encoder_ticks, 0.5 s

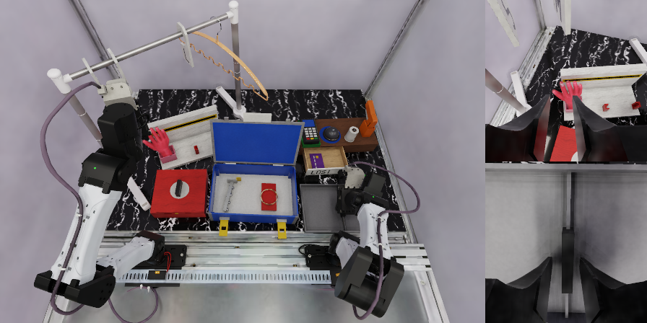R joints -25 52 23 -35 -14 -23, 173 -356 26, 48 1 -88, 2 -100 -1, 30. L joints -17 57 78 -38 -33 -8, 294 315 381, 92 30 -25, 30 -95 -3, 24. Camera -171 12 947, 50 0 -86, 0 -100 0
1761,2639,2309,1652,1892,1785,30,1860,2701,2934,1612,1676,1960,24

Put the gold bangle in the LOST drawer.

1755,2597,2387,1509,1896,1776,31,1860,2701,2934,1612,1676,1960,24
